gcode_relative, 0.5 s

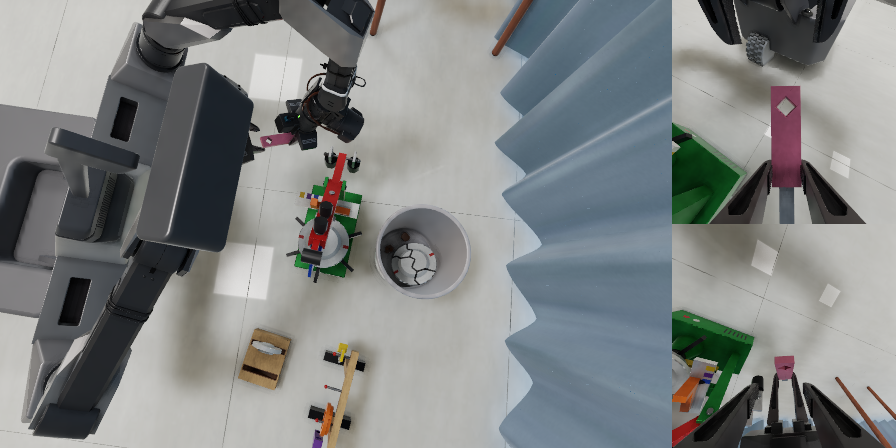R 142 201 331, 32 31 -90, -41 90 16, 43. L 199 248 258, -47 -10 -88, -45 88 14, 26. Camera 365 -89 1080, -2 16 -99, 99 15 0

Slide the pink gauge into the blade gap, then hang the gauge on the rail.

T1 G91 G1 X-0.6 Y5.1 Z-3.1 A-0.4 B-0.9 C2.0 S43.8
T2 G91 G1 X0.0 Y0.0 Z0.0 A0.0 B0.0 C0.0 S0.0
